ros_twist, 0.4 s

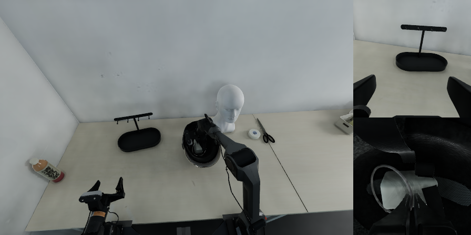R 430 -155 101, 18 3 -98, 98 10 18, 5. L 180 300 191, 97 2 -22, 4 -100 9, 98. Camera -87 -5 885, 68 -2 -73, -6 -100 -2

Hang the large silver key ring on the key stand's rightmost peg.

right_twist: {linear: {x: 0.001, y: 0.019, z: 0.162}, angular: {x: 0.37, y: -0.34, z: -0.42}}
right_gripper: {position: 0.000}
left_twist: {linear: {x: 0.000, y: 0.000, z: 0.000}, angular: {x: 0.00, y: 0.00, z: 0.00}}
left_gripper: {position: 0.098}
